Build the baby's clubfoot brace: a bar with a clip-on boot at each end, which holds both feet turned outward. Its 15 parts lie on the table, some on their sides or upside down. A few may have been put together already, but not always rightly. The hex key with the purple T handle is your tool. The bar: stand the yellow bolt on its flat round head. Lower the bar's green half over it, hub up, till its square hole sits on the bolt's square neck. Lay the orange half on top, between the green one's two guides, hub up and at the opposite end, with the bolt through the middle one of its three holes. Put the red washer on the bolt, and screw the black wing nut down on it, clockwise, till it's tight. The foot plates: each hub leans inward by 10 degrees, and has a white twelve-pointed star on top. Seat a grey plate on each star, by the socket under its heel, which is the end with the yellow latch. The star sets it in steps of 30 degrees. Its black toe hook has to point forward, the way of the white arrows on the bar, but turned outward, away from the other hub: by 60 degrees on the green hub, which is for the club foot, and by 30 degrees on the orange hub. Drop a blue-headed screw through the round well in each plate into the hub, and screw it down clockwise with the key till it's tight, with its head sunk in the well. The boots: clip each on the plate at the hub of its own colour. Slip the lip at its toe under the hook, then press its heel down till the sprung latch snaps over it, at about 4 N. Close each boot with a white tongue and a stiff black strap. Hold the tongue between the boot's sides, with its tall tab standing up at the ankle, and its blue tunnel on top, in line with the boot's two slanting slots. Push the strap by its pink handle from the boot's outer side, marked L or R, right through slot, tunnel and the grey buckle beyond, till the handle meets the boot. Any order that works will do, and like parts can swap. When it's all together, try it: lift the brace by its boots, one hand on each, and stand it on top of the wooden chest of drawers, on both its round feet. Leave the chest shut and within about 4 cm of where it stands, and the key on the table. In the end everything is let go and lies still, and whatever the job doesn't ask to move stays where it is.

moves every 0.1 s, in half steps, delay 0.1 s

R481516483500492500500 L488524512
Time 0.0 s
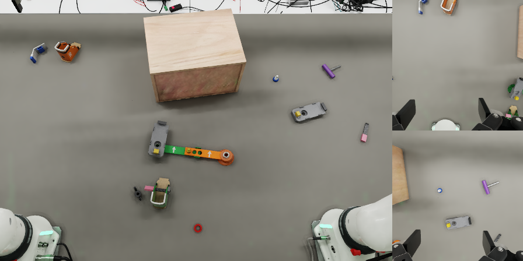C567 R617657415496600498599504510089e625601298 L376643384498599489600503509089e368594275

R461534469500486500500 L475548525
R446546454502480500500 L463570537502502500500
R456536456502484500500 L465560531
R456532444504482498500 L461562531
R458532440506480498500 L459562531504504500500
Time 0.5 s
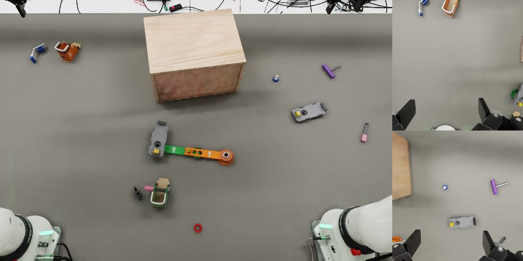C567 R609665411496600497598505518089e624600295 L372653388499599489599502510089e367595278

R452538434506476498500 L455566536504506500500
R464528445504482498500 L463550525504506500500
R462532443504480498500 L461554527502506500500
R460534445506478498500 L461558531504506500500
R454542440506476498500 L457568536504506500500
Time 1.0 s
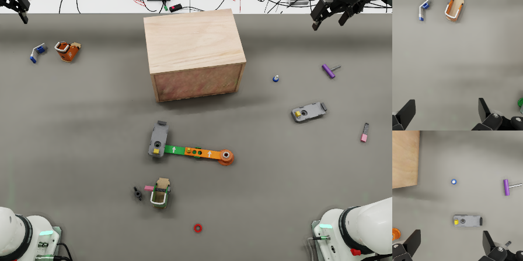C567 R599672403496600497595505530089e625597288 L366665394499600491600501509089e366596281

R466530451506482498500 L463554529
R464532449504482498500 L461556529
R462532447506480498500 L461558533
R454538442506476498500 L455566538504506500500
R466528453506482498500 L463552531504506500500
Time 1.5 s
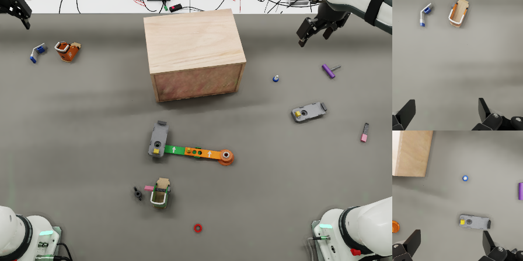C567 R590681395496600497591505542089e625596283 L360677400500600492600501508089e365598286

R464530451506482498500 L461556531504506500500
R462532449506480498500 L461558533
R454538444506476498500 L457566536504504500500
R466528453506482498500 L465552529
R464530453506480498500 L463556531
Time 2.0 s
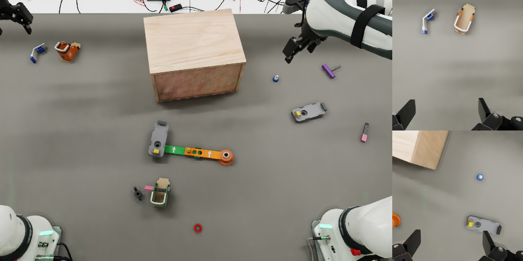C567 R580689387497600497585504552089e624595279 L353689406500600493600501507089e363601292

R462532451506478498500 L463558533502506500500
R456538446506476498500 L457566538504506500500
R468526457506482498500 L465550533504506500500
R466528455506482498500 L463554535502506500500
R462530453506480498500 L461556539502506500500
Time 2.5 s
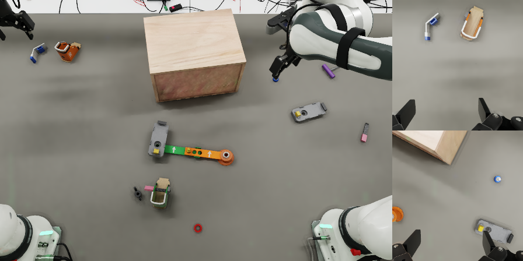C567 R572697379498600497578504562089e623595277 L348701410500600494600501506089e362604298

R454536446506476498500 L456562546504506500500
R466526457506482498500 L465548541
R466528457506480500460 L462552543
R464530457506480500460 L462556545
R456536450506476500461 L456564548504506498500
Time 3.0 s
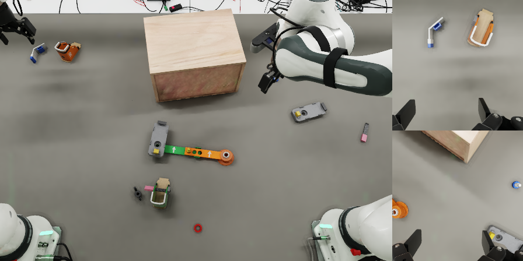C567 R563705371498600498570503571072e622595276 L342712416499600495600501505089e359609305

R465526459504482500476 L465550541504506498500
R459530459504482500491 L462554543504504498460
R455534458504480500500 L462556547504504498460
R448544454504476500500 L460562553504504498460
R459536465504482500500 L468548543504504498460
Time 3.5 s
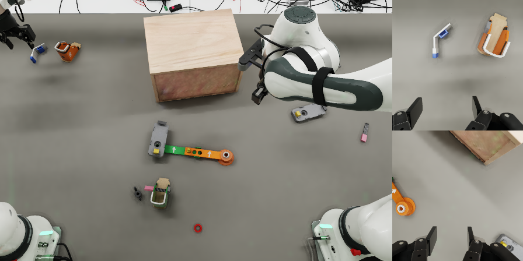C567 R554712362498600498561502579048e620595276 L335724421499600496600501504058e357616312

R455540466502482498500 L466554547504504498472
R453544466502480498500 L462558549504506498481
R445550462504476498500 L458566553504506496492
R457542470504482500500 L466550545504504496500
R455544468504480500500 L464556547504504496500
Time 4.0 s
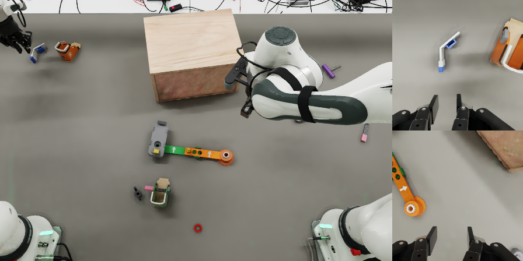C567 R545720354499600498551502586048e617595277 L329736427499600497600501503030e354625318

R453546466504480500500 L466558549504504496500
R445550460504476498500 L462566555506504496500
R457540468502482498500 L470550547506504496500
R453542466502480500500 L481532537504504496500
R449544468502480500500 L493510526504502496500
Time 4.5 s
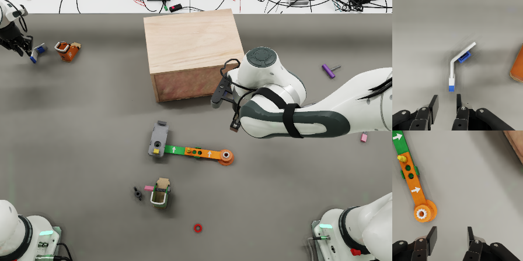C567 R537727346499600498541502591048e612597280 L323747432498600498600502502030e351634324

R441550462504476500500 L499496520504502496500
R453540470502482500500 L501490516504502496500
R449542468502482500500 L502490512502502496500
R447544468502480500500 L502494508
R441546466504478500500
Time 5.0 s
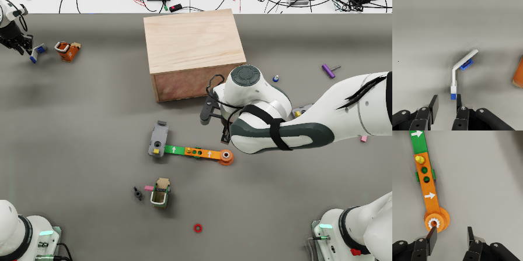C567 R529735339500600499529501596048e607599283 L323746435499600500600501501030e350636325

R447538474502482500500
R451536476502484500500 L498504498
R455530484502488500500
R458526487502488500500
R460522489502490500500
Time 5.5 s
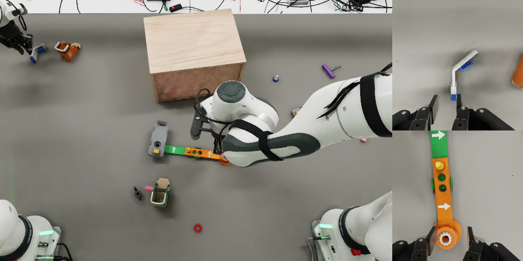C567 R522742332500600499519501598048e602602286 L323747435500600499600500501030e350637325

R464520491502492500500
R468516493502494500500
R472514495502494500500
R474512495
R474512495504496502500
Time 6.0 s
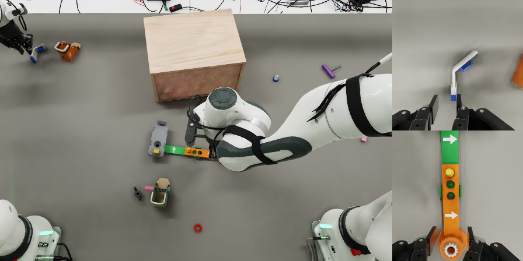C567 R518745330501600499514501599048e599603288 L323746435500600499600500501030e350637325

R474512495504496502500
R478510495
R482506499
R484504501
R486502504
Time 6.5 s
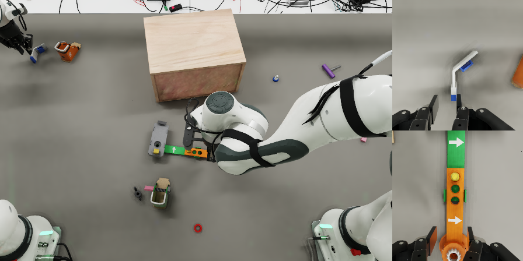C567 R516747329501600499511501599048e597604289 L323746435500600499600500501030e350637325

R488502504
R488502504
R488502502
R492502502
R494500500
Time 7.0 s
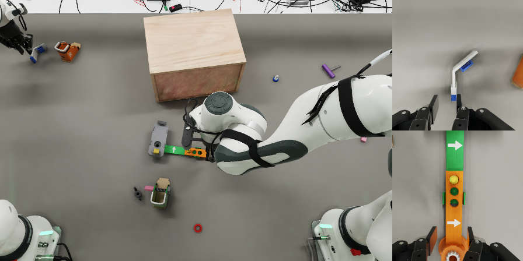C567 R515747329500600500512500599048e597604289 L323746435500600499600500501030e350637325

R498500500
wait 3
R504514500 L506516500500502498500
R506528500 L510530500
R508534500 L514540500500504498500
R510538500 L510544502
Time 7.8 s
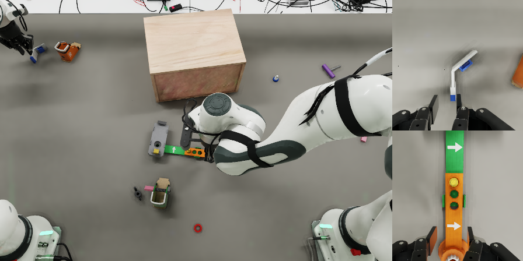C567 R514749329500600500512500599048e595606290 L324749434501600498600499500030e350638326

R512536500 L506540506
R512528502 L502534508
R512524504 L500528510
R512516504 L500522512
R512516504 L500522512
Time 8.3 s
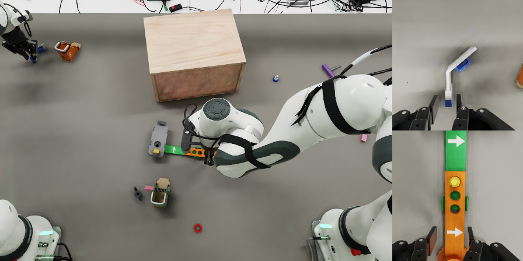C567 R515755328500600500512500599048e593608293 L325754433501600497600499500030e350640327

R510516504500502498500 L500522512
R510516504 L500522512
R508512504 L500518512
R506508506 L500512514
R506504506 L500508514
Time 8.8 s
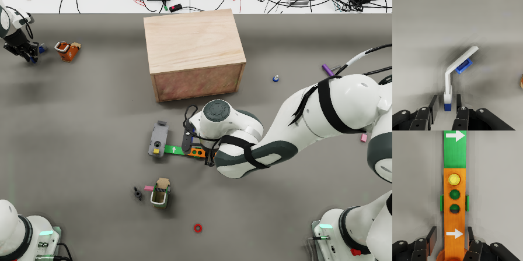C567 R515757328501600499513501599048e592609294 L325757433501600497600499500030e350641327

R504502506 L500506514
R504500506 L500506514506502500500
L500506514
L502506510
L502504506
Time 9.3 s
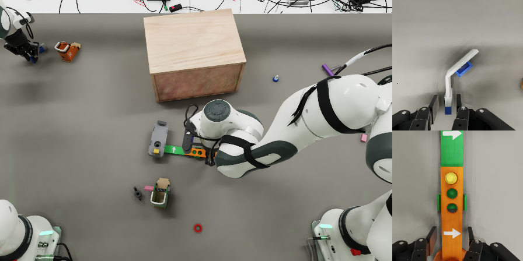C567 R516757329501600500513500599048e592609294 L325757435501600499600499499030e350642328

hold
hold
hold
hold
R500500500500500500460 L500500500500500500470
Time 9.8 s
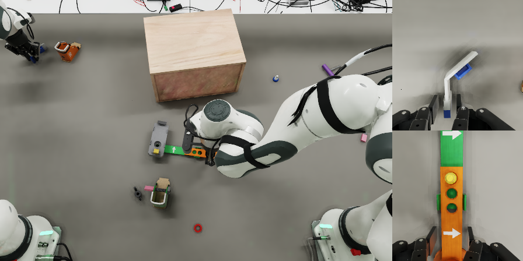C567 R516757329501600500513500599048e592609294 L325758435501600500600499499030e350642328

R500500500500500500460 L500500500500500500470
R500500500500500500460 L500500500500500500470
R500500500500500500470 L500500500500500500485
R500500500500500500470 L500500500500500500491
R500500500500500500470 L498500500500500500491
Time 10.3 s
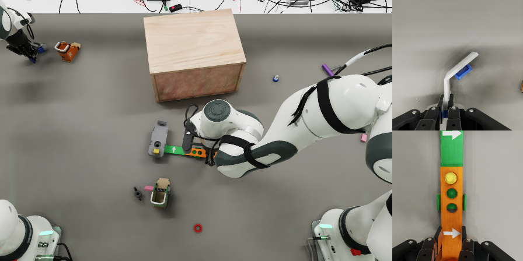C567 R516757329501600500513500599030e592609294 L325758435501600500600499499010e350642328

L498500498500500500491
L498500500
L498500500
L500500500
L500500500
R500494500 L502478496500498500491
R500488500 L506458494500496500491
R500484500 L521450475500480500491
R500478500 L536444455498466500491
R502474498 L551454428496454502491
R502468498 L561462412496448502491
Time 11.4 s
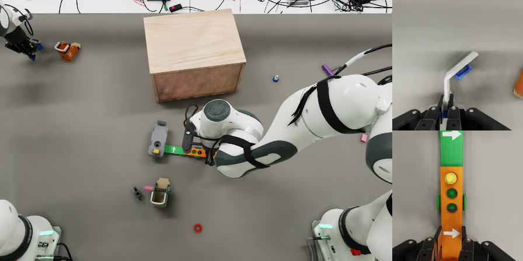C567 R516757329501600500513500599030e592609293 L328753434502600501599498511010e351637326

R504464498 L564472400496444504491
R504460496 L560480394496442504491
R506456494 L556482392498440504491
R506452492 L554482392498440504491
R506450492 L554482392498440504491
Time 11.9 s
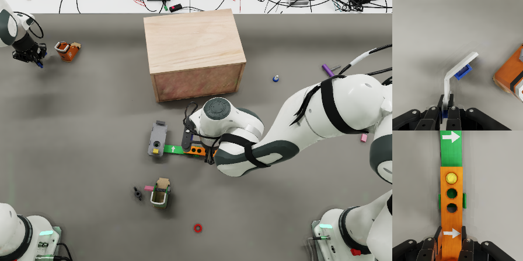C567 R515754330500600501513499599030e593608292 L340751422502600501590498544010e358625319

R506448490 L554482394498440502491
R506458488 L556480396498440502491
R506468486 L554480396500440502491
R509476484 L554482398500440502491
R509482484 L556482398500440502491
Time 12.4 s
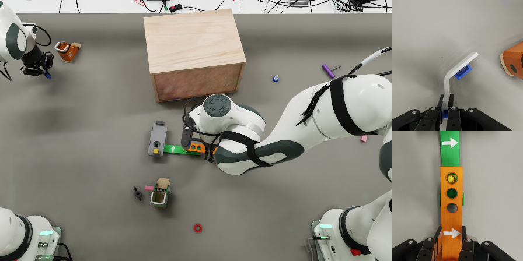C567 R515749331500600502513498599030e595606290 L350751408501600500568499573010e365616312

R509484484 L552490400500442502491
R508484488 L545496410500446502491
R506486492 L535498423500456502491
R508492498 L526500435500464502491
R508498498 L520502445500470502491
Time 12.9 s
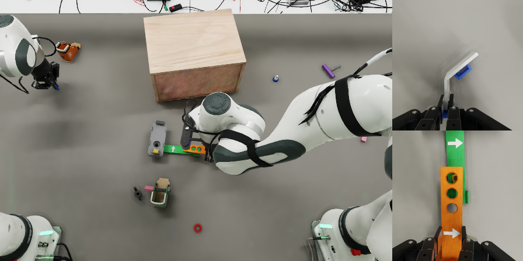C567 R515747329501600500513500599030e596605289 L359754396500600500544500590010e369611307

R506502498 L516500453500474500491
R502504498 L513498458500478500491
L507498464500484500491
L505498470500488502491
R496502502 L503498474500490502491
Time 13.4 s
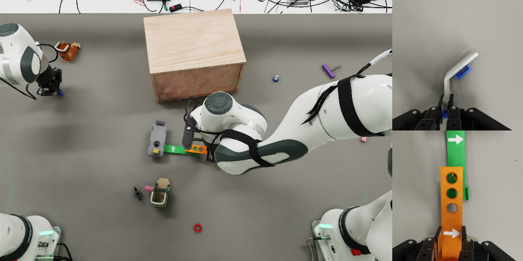C567 R516747329501600500513500599030e597604289 L361757392501600500535500594010e371610306

R496502502 L503500478502492502491
R496502502 L501504480502492502491
R496502502 L501506480500494502491
R496502502 L501504482500494502491
R496502502 L501502482500494502491
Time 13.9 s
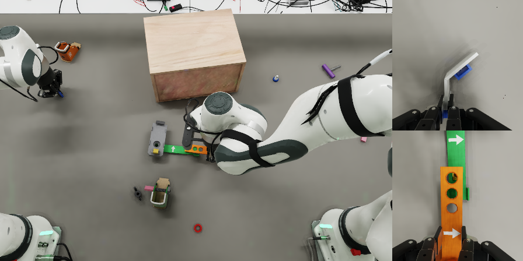C567 R516747329501600500513500599030e597604289 L362757391501600500534499594010e371610306

L501502482500494502491
L501502482500494502491
L501502482500494502491
L501502482
L501502482
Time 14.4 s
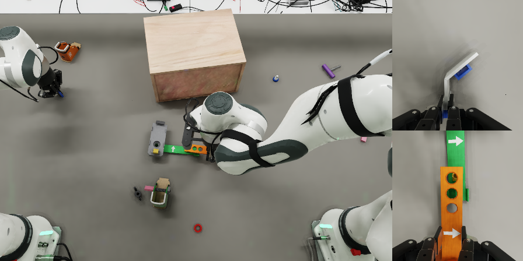C567 R516747329501600500513500599030e597604289 L362757391500600501532499595010e372610306

L501502482
L501502484
L500502486
L500502492
L500502494
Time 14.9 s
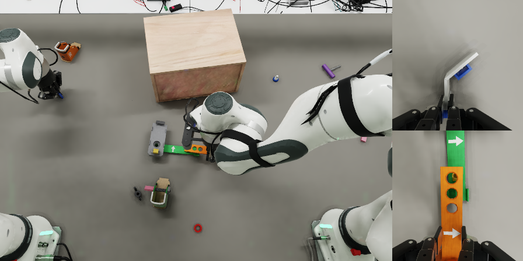C567 R516747329501600500513500599030e597604289 L362757390500600501531499595010e372610305

hold
hold
hold
R486504508500496500490 L500502498498500500521
R469506515500494498490 L500502498498500500521
R461510519500492498490 L500472498498502500521
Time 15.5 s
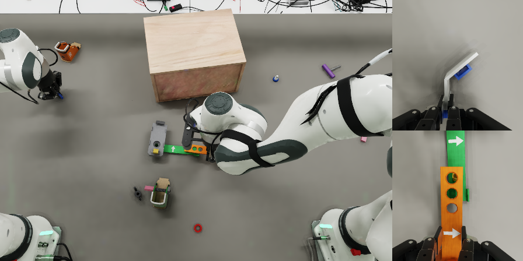C567 R515747329500600500513500599030e596605290 L362758389500600500531500595018e372609304

R459512519500492496490 L500438504500502500512
R471512515500492494490 L502432514
R484512511500494494490 L510414508504512500528
R494508510502494494490 L516408497504524500528
R500506510502496494490 L525410481502540502527
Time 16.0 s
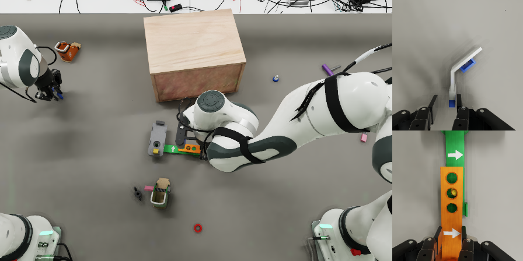C567 R510750331500600498511502599030e593608292 L364752387501600499533501594043e372606300

R502504510502496494490 L529414467504550502515
R502504510504496494490 L538430457504556502500
R502506510504496494490 L542444451504560502500
R502506508504496494490 L546458448504562504500
R500504508504496496490 L548466448506562504500
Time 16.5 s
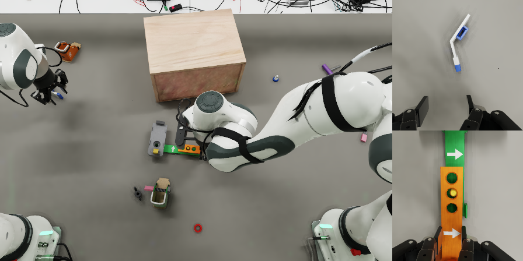C567 R510751331500600498510502599030e592608293 L372744377502600497560501580058e371600290

R500502510504496496490 L548470452506562504500
R498500510504496496490 L550470456508562502500
R498498510504496496490 L548470458510562502500
R498498510504498496490 L547470460512562502500
R500498508 L547470460512562502500
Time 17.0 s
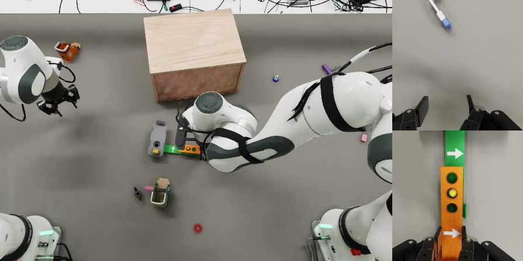C567 R510751331501600499509501600030e592609293 L383744363502600495584501554058e372596281

R500500506 L549468460512562502500
L551468462512562502500
L551468462512562502500
L551468464512562500500
L553468464512562500500
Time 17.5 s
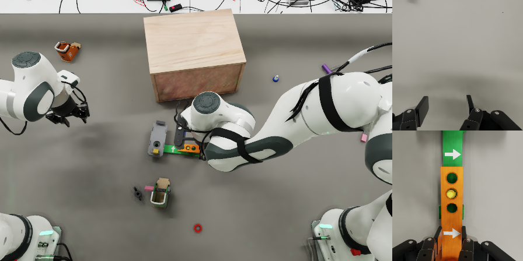C567 R510751332502600500509500600030e591609293 L394744351501600495598500520058e372594273

L553468464512562500500
L555470464512560500500
L555470466512560500500
L557470466512562500500
L557470466512562498500
